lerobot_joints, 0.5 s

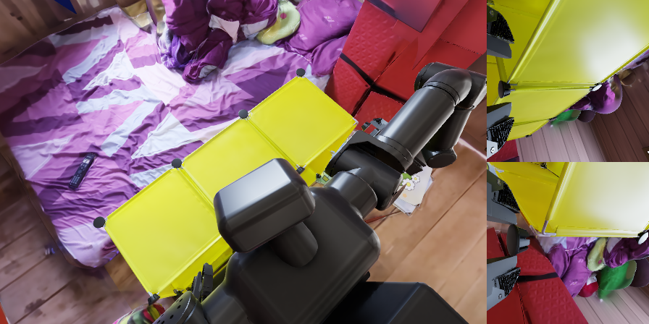R joints 11 -105 96 -106 -44 -53 -68, 112 -625 7, 72 -44 -54, -2 -79 61, 40. L joints -27 94 -137 -141 80 -58 -16, 129 175 61, 70 -61 -37, -1 -53 85, 55. Camera 27 103 963, 29 -26 -92, -67 -75 0
{"right_j1.pos": 11.5, "right_j2.pos": -104.5, "right_j3.pos": 95.9, "right_j4.pos": -105.6, "right_j5.pos": -43.6, "right_j6.pos": -52.5, "right_j7.pos": -67.9, "right_grip.pos": 48, "left_j1.pos": -27.4, "left_j2.pos": 94.5, "left_j3.pos": -137.1, "left_j4.pos": -140.8, "left_j5.pos": 79.6, "left_j6.pos": -58.4, "left_j7.pos": -16.0, "left_grip.pos": 67}

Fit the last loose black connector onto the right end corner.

{"right_j1.pos": 11.1, "right_j2.pos": -104.5, "right_j3.pos": 94.3, "right_j4.pos": -106.5, "right_j5.pos": -44.6, "right_j6.pos": -50.5, "right_j7.pos": -67.1, "right_grip.pos": 30, "left_j1.pos": -27.4, "left_j2.pos": 94.5, "left_j3.pos": -137.1, "left_j4.pos": -140.8, "left_j5.pos": 79.6, "left_j6.pos": -58.4, "left_j7.pos": -16.0, "left_grip.pos": 68}
